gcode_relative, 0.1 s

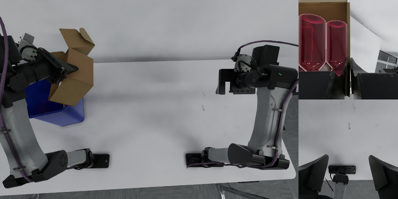R 277 -354 298, 45 0 -89, 1 -100 0, 87. L 309 278 417, 77 -27 -57, 26 -69 67, 5. Camera -16 8 864, 41 -2 -91, -1 -100 2

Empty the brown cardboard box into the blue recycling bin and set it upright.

T2 G91 G1 X0.2 Y-0.1 Z-0.4 A-0.1 B-0.2 C0.1 S0.0
